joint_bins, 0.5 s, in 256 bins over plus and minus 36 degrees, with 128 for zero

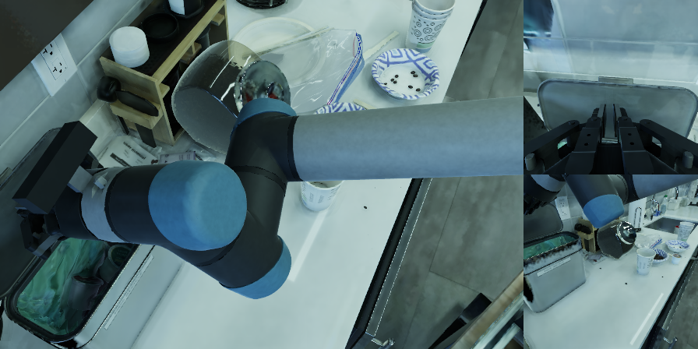R joints -141 -62 83 -168 -98 5, 580 597 317, 73 42 -53, 50 -87 0, 10. Camera 194 566 834, 40 -34 -85, -65 -76 0

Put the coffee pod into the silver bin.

128 119 123 153 130 129 245
